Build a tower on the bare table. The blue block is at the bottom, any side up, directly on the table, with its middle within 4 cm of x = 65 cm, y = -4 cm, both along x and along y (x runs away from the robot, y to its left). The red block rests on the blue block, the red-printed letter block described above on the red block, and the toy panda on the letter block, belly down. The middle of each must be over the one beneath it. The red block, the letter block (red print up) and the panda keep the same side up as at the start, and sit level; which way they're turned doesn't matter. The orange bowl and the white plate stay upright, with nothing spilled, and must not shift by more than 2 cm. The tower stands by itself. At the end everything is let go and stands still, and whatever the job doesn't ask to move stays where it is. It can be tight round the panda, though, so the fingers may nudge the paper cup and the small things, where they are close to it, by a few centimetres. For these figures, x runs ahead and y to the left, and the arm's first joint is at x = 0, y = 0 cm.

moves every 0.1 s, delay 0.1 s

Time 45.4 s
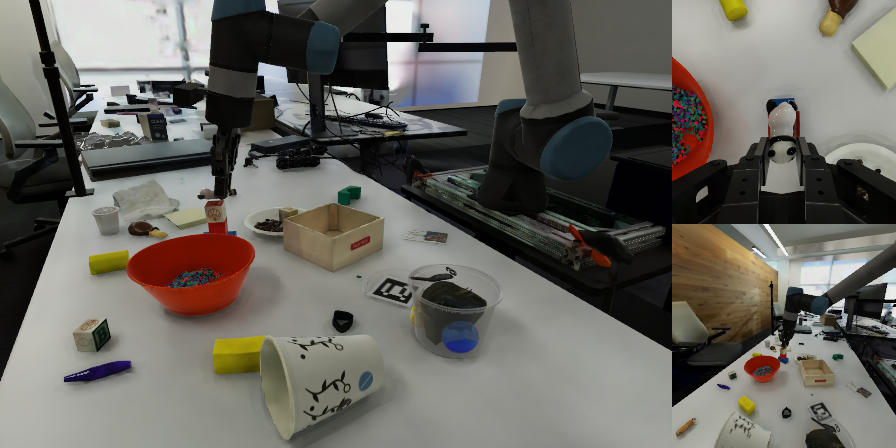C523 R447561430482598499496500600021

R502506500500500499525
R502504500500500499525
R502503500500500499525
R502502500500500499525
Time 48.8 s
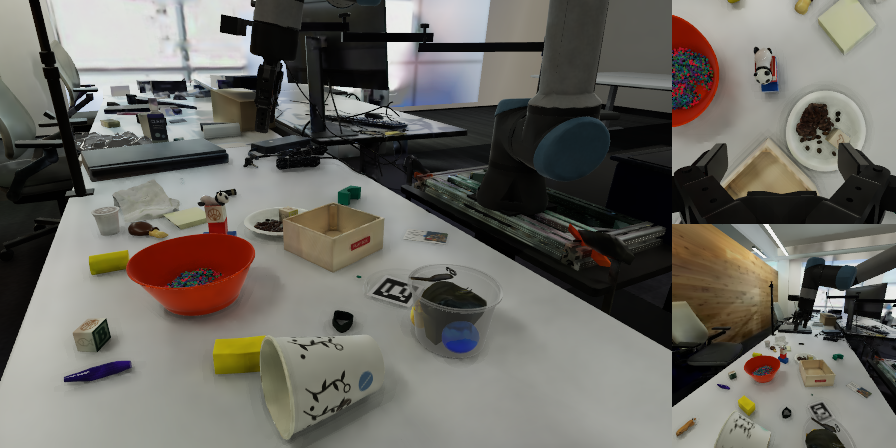C523 R466535437483598500496500600084

hold
hold
hold
hold
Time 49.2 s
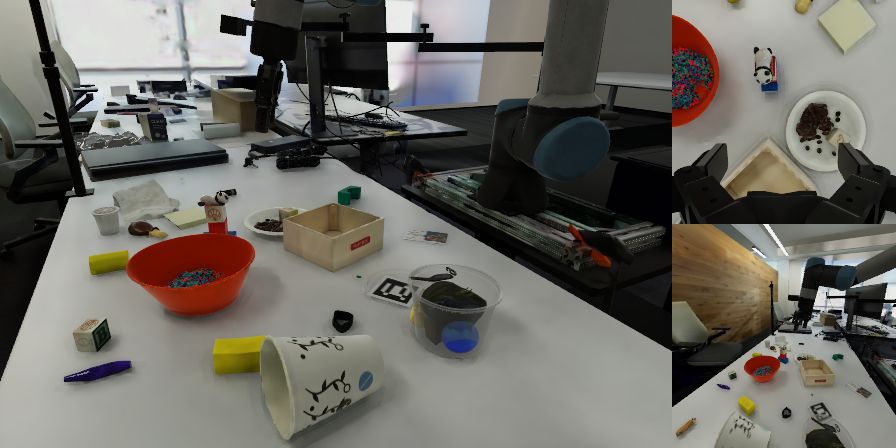C523 R466535437483598500496500600084

hold
hold
hold
hold
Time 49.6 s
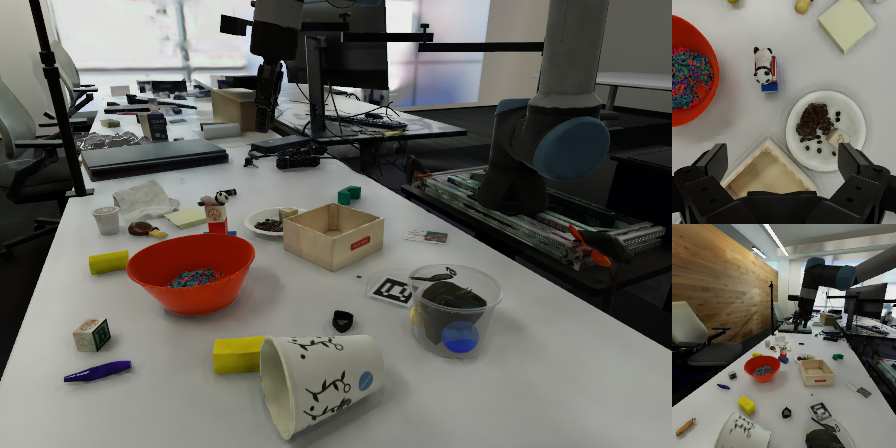C523 R466535437483598500496500600084

done
